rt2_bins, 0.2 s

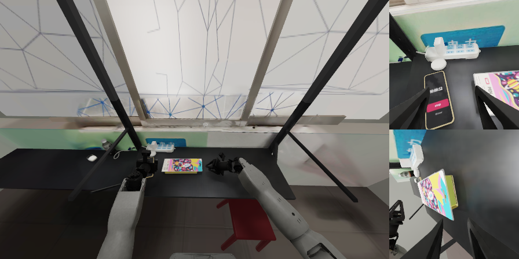R 559 -31 68, 25 78 -58, -18 -55 -81, 37. L 561 345 141, 87 5 -49, -1 -99 -12, 70. Base. Camera 154 60 746, 77 1 -64, 1 -100 0

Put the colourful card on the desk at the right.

0 132 131 127 131 128 127 150 128 128 128 128 128 128 55 128 128 128
